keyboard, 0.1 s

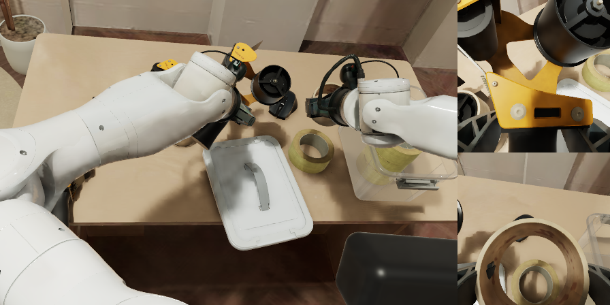R 332 624 599, 3 72 69, 98 -16 13, 83. L 114 657 585, 33 76 56, 84 4 -54, 46. Camera 853, 14 81 57, 99 -17 0

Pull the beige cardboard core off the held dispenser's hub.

R> d5 f11 w3 k1 e3 j1 x41 L> r1 x45
